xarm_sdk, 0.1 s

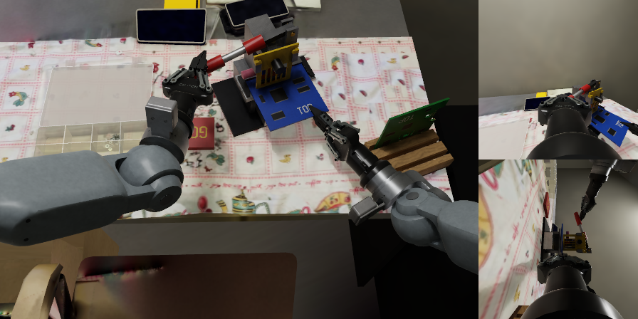R 640 -173 82, 84 54 1, -1 0 100, 4. L 709 37 187, 94 -30 -15, -30 -95 1, 2. Camera 111 13 876, 47 -3 -88, -7 -100 0
right.set_servo_cartesian([640.0, -173.3, 81.8, 89.6, 0.0, 122.4])
right.set_gripper_position(33)
left.set_servo_cartesian([708.9, 37.4, 187.4, 177.1, -81.3, -14.8])
left.set_gripper_position(20)

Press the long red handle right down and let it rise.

right.set_servo_cartesian([640.0, -173.4, 81.7, 89.7, 0.0, 122.4])
right.set_gripper_position(0)
left.set_servo_cartesian([706.2, 37.5, 187.5, 178.3, -80.6, -16.0])
left.set_gripper_position(25)
